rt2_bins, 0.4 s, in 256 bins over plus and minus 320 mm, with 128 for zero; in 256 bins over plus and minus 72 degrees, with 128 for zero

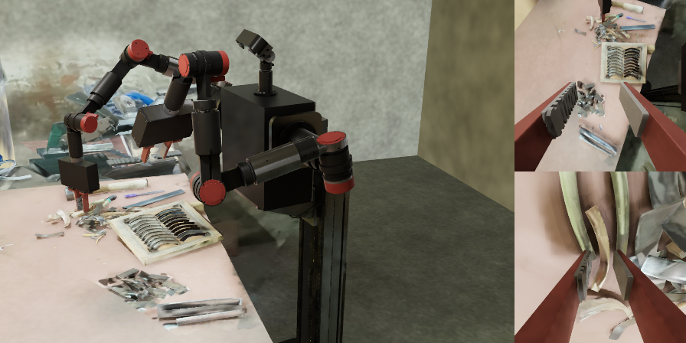R 537 -352 27, -1 1 -100, -47 88 1, 23. L 439 171 349, 12 -55 -82, -98 -22 0, 44. Base. Head -9 49. Camera 835 1529 814, -42 -84 -34, -90 45 0

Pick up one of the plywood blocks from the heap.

0 129 127 127 127 127 128 255 128 128 128 128 128 128 101 128 128 128 128 128
